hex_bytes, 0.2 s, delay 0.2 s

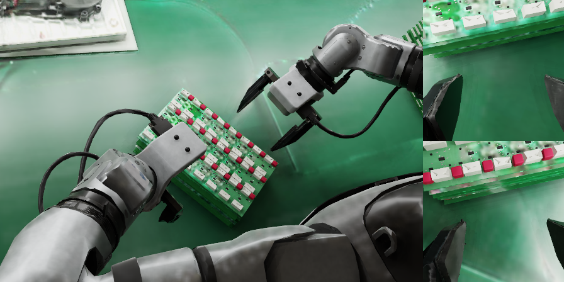R 318 689 417, -41 82 -39, -70 -2 71, 72. L 162 685 291, 44 83 35, 69 -6 -72, 71. Camera 724, 29 84 46, 94 -33 0

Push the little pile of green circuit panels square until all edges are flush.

7E578B77B74E90F8C61A47E678877375C9028C1189
